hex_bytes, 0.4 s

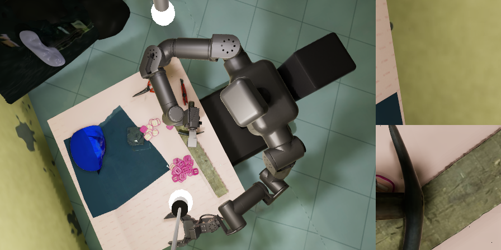R 16 1415 177, 0 100 0, -100 0 4, 27. L -114 1311 -333, -96 24 -17, -18 0 98, 108. Camera 1512, 0 99 13, 100 0 0

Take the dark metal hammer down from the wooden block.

89E5438107FC7F751AFFF800800800800800800000
